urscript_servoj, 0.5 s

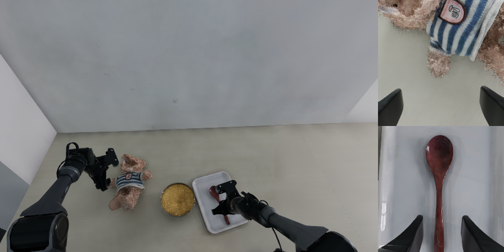R joints 27 75 -26 -10 21 19, 229 -193 82, 38 12 -92, 28 -96 0, 37. L joints 4 90 -65 0 56 65, 334 318 159, 21 1 -98, -85 -48 -19, 77. Camera -98 -16 927, 68 -3 -73, -4 -100 1
servoj([0.4793, 1.3035, -0.4499, -0.1780, 0.3721, 0.3400]) # right
rq_move(161) # right
servoj([0.0744, 1.5625, -1.1317, -0.0031, 0.9816, 1.1393]) # left
rq_move(58) # left

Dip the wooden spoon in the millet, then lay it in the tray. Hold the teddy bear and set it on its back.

servoj([0.4824, 1.3079, -0.4563, -0.1835, 0.3802, 0.3419]) # right
servoj([0.0745, 1.7284, -1.2654, 0.0034, 1.0756, 1.2629]) # left
rq_move(62) # left
